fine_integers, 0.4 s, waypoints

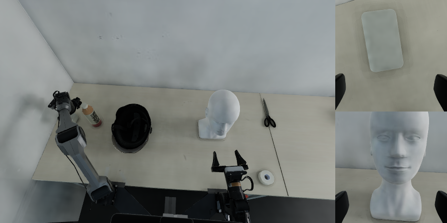R 187 -274 208, 99 12 -5, 12 -99 -1, 98. L 414 594 99, 15 26 -95, 93 -35 5, 98. Camera -85 -1 1012, 52 2 -86, 6 -100 2
18667,-27414,20844,-22134,-1237,-20996,9840,41352,59433,9915,-24448,-17052,-4105,9840

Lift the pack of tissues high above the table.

18668,-27414,20843,-22134,-1238,-20996,9840,41996,60157,8101,-24257,-17234,-4018,9840
